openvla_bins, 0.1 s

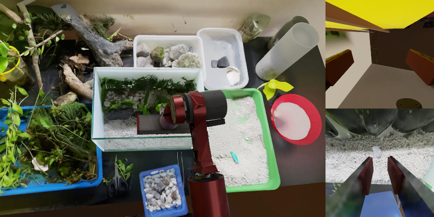R -2 70 736, -11 23 97, 99 -1 11, 23. L -578 221 276, -12 3 99, 6 100 -2, 92. Camera 780, 10 -31 -94

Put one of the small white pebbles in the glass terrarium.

130 124 115 128 128 128 64 128 128 128 128 128 128 254
